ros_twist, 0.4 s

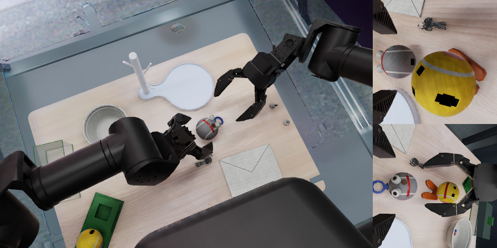R 334 -195 105, -23 72 -66, 96 27 -4, 92. L 304 -100 75, 17 -54 -83, 96 29 0, 92. Camera 146 8 904, 23 -10 -97, -38 -92 0

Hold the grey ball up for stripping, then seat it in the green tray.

right_twist: {linear: {x: 0.000, y: 0.000, z: 0.000}, angular: {x: 0.00, y: 0.00, z: 0.00}}
right_gripper: {position: 0.092}
left_twist: {linear: {x: 0.003, y: -0.017, z: -0.020}, angular: {x: 0.00, y: 0.02, z: -0.02}}
left_gripper: {position: 0.092}
